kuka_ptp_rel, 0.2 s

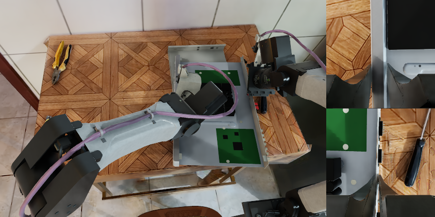R joints 8 91 59 -25 9 11, 369 -280 82, 56 -8 -83, -12 -99 2, 4. L joints -58 111 82 -34 -31 -39, 289 -28 79, 64 -6 -77, -18 -98 -7, 22. Camera -15 72 704, 48 -9 -87, -10 -99 4

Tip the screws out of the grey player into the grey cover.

R: PTP_REL {A1 -0.32, A2 1.52, A3 2.97, A4 -3.78, A5 -0.62, A6 0.19}
R: GRIP(0.0)
L: PTP_REL {A1 0.68, A2 0.93, A3 3.71, A4 -4.15, A5 1.88, A6 0.07}
L: GRIP(0.0)
